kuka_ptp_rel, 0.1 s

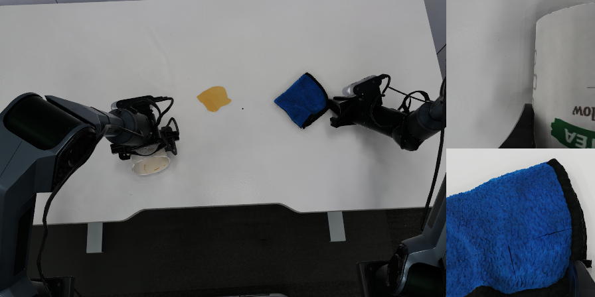R joints -21 150 -61 -61 -49 20, 418 -307 18, 60 47 -65, 46 -86 -20, 15. L joints -34 134 -61 45 22 -87, 322 149 35, 19 14 -97, 20 -97 -10, 72. Camera 15 -14 942, 31 -2 -95, -5 -100 0

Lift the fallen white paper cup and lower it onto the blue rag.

R: GRIP(14.4)
L: PTP_REL {A1 1.65, A2 -4.03, A3 2.13, A4 -7.59, A5 -1.26, A6 13.14}
L: GRIP(62.0)
